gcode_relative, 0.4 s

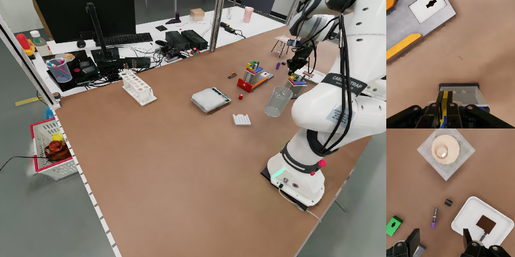R 534 -347 311, 0 0 -100, -76 -64 0, 66. L 335 -11 126, 2 -1 -100, -46 -89 0, 9. Camera 4 1103 672, 47 -47 -75, -64 -76 8

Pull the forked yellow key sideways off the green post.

T1 G91 G1 X0.0 Y0.0 Z0.0 A0.0 B0.0 C0.0 S66.5
T2 G91 G1 X13.6 Y-11.2 Z8.7 A0.2 B0.3 C-1.7 S0.0
